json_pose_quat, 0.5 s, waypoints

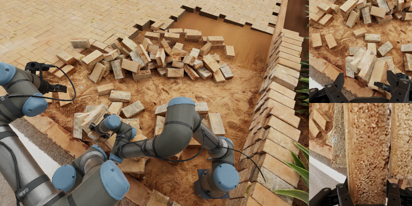R 309 352 343, 15 55 -82, -37 -74 -56, 62. L 375 455 716, 49 -1 -87, 1 -100 2, 88. Camera -140 -28 1360, 57 -2 -82, -1 -100 1
{"right": {"position": [0.309, 0.352, 0.343], "rotation": [0.297, -0.933, 0.202, -0.017], "gripper": 0.062}, "left": {"position": [0.375, 0.455, 0.716], "rotation": [0.006, 0.968, 0.005, 0.251], "gripper": 0.088}}

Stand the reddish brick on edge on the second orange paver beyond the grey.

{"right": {"position": [0.324, 0.332, 0.388], "rotation": [0.299, -0.935, 0.174, 0.084], "gripper": 0.023}}
